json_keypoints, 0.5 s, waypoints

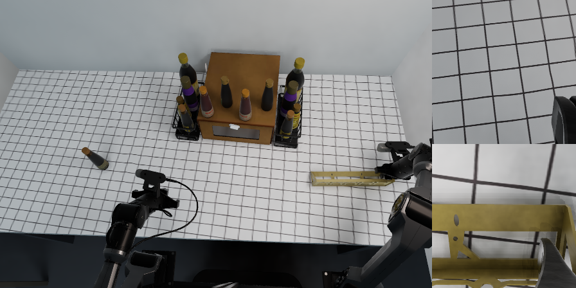R 379 -482 32, 7 2 -100, 6 -100 -2, 30. L 214 273 179, 52 -8 -85, -15 -99 0, 0. Camera -6 2 1029, 42 13 -90, 11 -99 -10
{"right": {"points": [369.7, -484.2, 151.4, 377.0, -456.6, 32.2, 380.0, -507.0, 31.4]}, "left": {"points": [152.2, 282.3, 281.1, 213.0, 263.1, 179.0, 216.0, 282.9, 179.0]}}

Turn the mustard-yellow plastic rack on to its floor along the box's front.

{"right": {"points": [369.6, -481.4, 148.0, 377.8, -454.9, 28.6, 381.1, -504.6, 28.2]}, "left": {"points": [152.2, 282.1, 281.2, 213.0, 262.9, 179.0, 216.0, 282.7, 179.0]}}
